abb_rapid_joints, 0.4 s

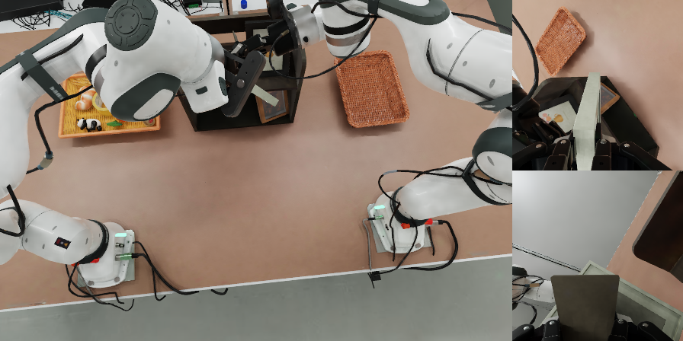R joints 17 -8 20 -123 92 118 -48, 360 10 475, -18 96 -22, 45 -11 -88, 45. L joints -29 -17 -35 -109 -3 123 69, 261 -17 519, 31 -37 -87, -67 57 -48, 21. Camera -145 -13 1113, 30 -2 -95, -11 -99 -1
T_ROB_R: MoveAbsJ [16.7,-8.0,20.1,-123.0,92.1,117.5,-48.0], vmax, fine, tool0;
T_ROB_R: g_MoveTo 44.8;
T_ROB_L: MoveAbsJ [-28.6,-17.0,-34.5,-108.6,-3.2,123.2,69.0], vmax, fine, tool0;
T_ROB_L: g_MoveTo 21.0;

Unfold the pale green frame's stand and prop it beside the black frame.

T_ROB_R: MoveAbsJ [16.3,-13.7,18.8,-129.2,97.6,118.7,-51.9], vmax, fine, tool0;
T_ROB_R: g_MoveTo 4.5;
T_ROB_L: MoveAbsJ [-27.5,-19.6,-34.7,-111.2,-3.0,123.0,64.4], vmax, fine, tool0;
T_ROB_L: g_MoveTo 0.0;
